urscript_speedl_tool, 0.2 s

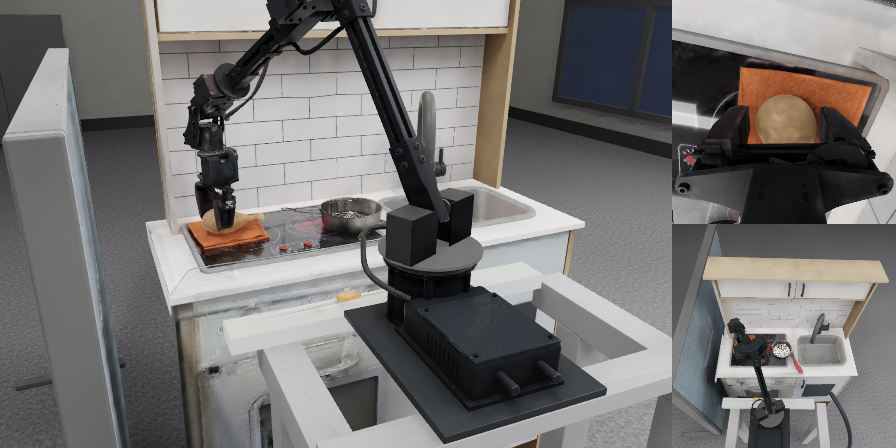R -177 291 795, 2 100 -2, -57 3 82, 56. Camera 391, 0 36 93, 100 0 0

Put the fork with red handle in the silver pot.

speedl(in_tool([0.036, -0.090, -0.124, -0.06, 0.01, 0.01]), a=5)
rq_move(0)
